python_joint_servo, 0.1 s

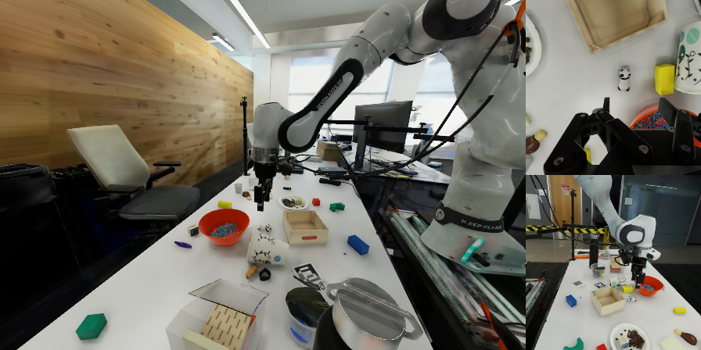R joints -11 24 16 -117 -10 142 13, 597 50 112, 1 1 -100, 2 100 1, 72. Camera 443 584 428, 27 -90 -34, -96 -29 2
arm.servo_j([-0.197, 0.423, 0.283, -2.045, -0.169, 2.477, 0.227])
arm.gripper.move(0.072)

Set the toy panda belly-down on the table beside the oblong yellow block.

arm.servo_j([-0.208, 0.326, 0.297, -2.080, -0.142, 2.404, 0.205])
arm.gripper.move(0.088)
